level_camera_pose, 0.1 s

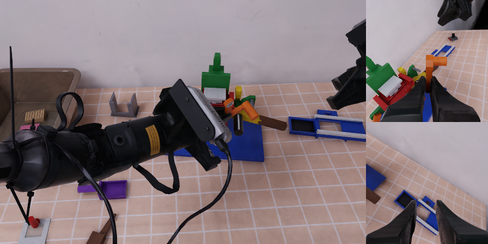R 280 348 424, -4 64 77, 85 -39 36, 23. L 54 357 345, 79 29 54, 49 25 -84, 6. Camera 543, -2 73 68, 100 3 0
R570587356496564577585461536023 L514589336579529554549525416006

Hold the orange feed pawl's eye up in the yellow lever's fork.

R563593348480582553591496541023 L514588337579528555548528417000
